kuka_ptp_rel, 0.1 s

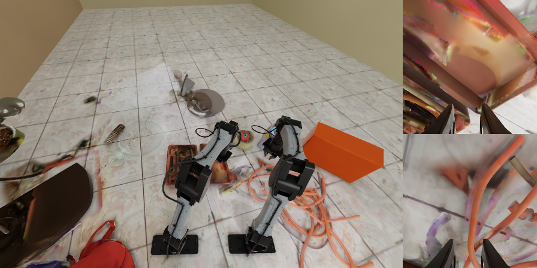R joints -21 119 111 -82 0 28, 375 -308 126, 0 0 -100, -76 -65 -1, 23. L joints -32 119 112 -84 -6 8, 346 -26 134, 4 9 -100, -64 -76 -10, 23. Camera -66 76 841, 64 -3 -77, -1 -100 3

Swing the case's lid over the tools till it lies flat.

R: GRIP(23.1)
L: PTP_REL {A1 -3.37, A2 2.21, A3 3.37, A4 -1.31, A5 -1.08, A6 6.08}
L: GRIP(22.3)
